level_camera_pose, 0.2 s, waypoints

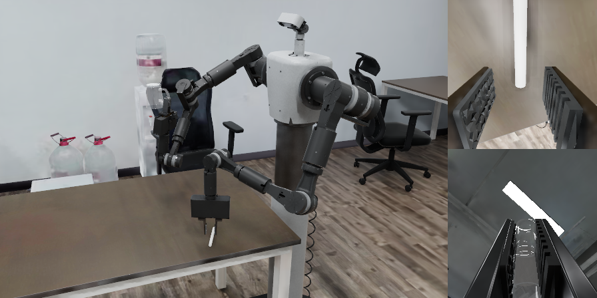R -248 470 1906, 14 -99 -7, 39 -1 92, 13. L -50 881 1498, 0 100 0, 100 0 -9, 33. Camera 939, 0 34 94, 100 0 0
R438618727514401493539499592013 L487720624500600500600500491033

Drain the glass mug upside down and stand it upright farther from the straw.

R439616727519402493538500593000
